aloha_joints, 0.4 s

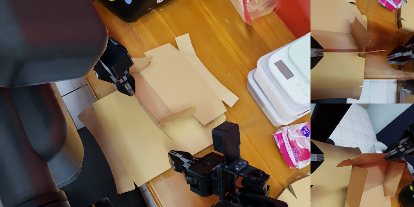R joints 1 -50 27 -125 -13 42 77, 217 -122 161, -40 71 -58, 89 14 -44, 0. L joints -26 61 -60 -157 51 70 7, 196 71 182, 18 -51 -84, -98 -19 -10, 2. Camera 108 -241 966, 15 30 -94, 89 -45 0
[-0.448, 1.066, -1.055, -2.736, 0.887, 1.227, 0.123, 0.02, 0.022, -0.868, 0.472, -2.181, -0.227, 0.732, 1.353, 0.00]

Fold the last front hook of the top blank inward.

[-0.448, 1.066, -1.055, -2.736, 0.887, 1.227, 0.123, 0.00, -0.034, -0.811, 0.552, -2.206, -0.189, 0.778, 1.331, 0.00]
